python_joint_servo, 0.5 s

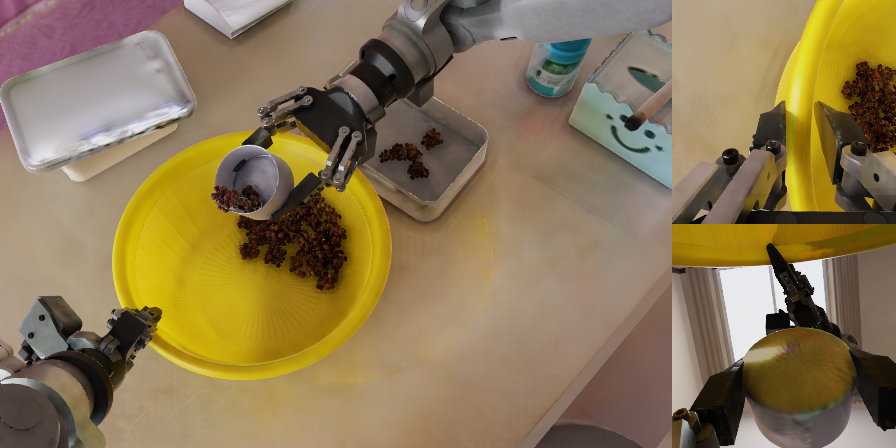R joints -19 51 -45 57 -123 -31 62, 466 -24 189, 2 99 -14, -100 2 0, 64. L joints 12 -38 58 -89 -116 18 -12, 480 124 88, 35 -54 -77, 0 -82 57, 20. Camera 139 200 853, 33 -34 -88, -72 -70 0
right.servo_j([-0.329, 0.883, -0.783, 1.000, -2.144, -0.533, 1.087])
right.gripper.move(0.064)
left.servo_j([0.207, -0.661, 1.010, -1.557, -2.031, 0.317, -0.204])
left.gripper.move(0.020)

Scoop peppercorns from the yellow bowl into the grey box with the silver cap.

right.servo_j([-0.502, 0.674, -0.679, 1.264, -2.204, -0.494, 0.795])
right.gripper.move(0.023)
left.gripper.move(0.000)
